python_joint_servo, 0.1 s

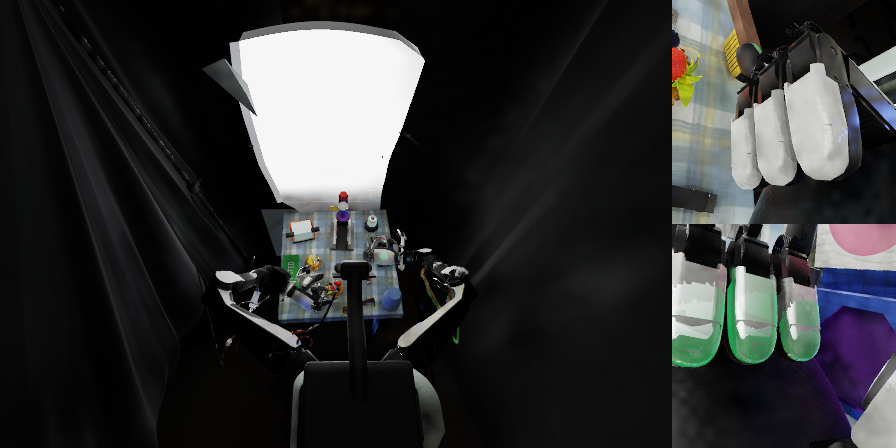R joints -52 -75 98 -63 63 -96, 532 -165 21, 60 10 -79, 16 -99 0, 75, tips 46 128 71, 58 31 86, 27 85 -5, 45 78 -12, 57 80 -32. L joints 52 -63 71 -90 83 -69, 296 63 86, 38 -65 -66, -86 -51 0, 89, tips 31 -132 75, 37 -17 85, 18 -76 6, 34 -76 -8, 49 -75 -21. Camera -171 38 1256, 55 -1 -84, -1 -100 0
right.servo_j([-0.906, -1.305, 1.718, -1.100, 1.108, -1.672])
right.gripper.move(0.075)
right.move_thumb(0.046, 0.128, 0.071)
right.move_index(0.058, 0.031, 0.086)
right.move_middle(0.027, 0.085, -0.005)
right.move_ring(0.045, 0.078, -0.012)
right.move_little(0.057, 0.080, -0.032)
left.servo_j([0.908, -1.105, 1.237, -1.563, 1.450, -1.198])
left.gripper.move(0.089)
left.move_thumb(0.031, -0.132, 0.075)
left.move_index(0.037, -0.017, 0.085)
left.move_middle(0.018, -0.076, 0.006)
left.move_ring(0.034, -0.076, -0.008)
left.move_little(0.049, -0.075, -0.021)

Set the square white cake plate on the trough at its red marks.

right.servo_j([-0.905, -1.302, 1.726, -1.095, 1.112, -1.675])
right.gripper.move(0.081)
right.move_index(0.058, 0.032, 0.086)
left.gripper.move(0.095)
left.move_index(0.037, -0.018, 0.085)
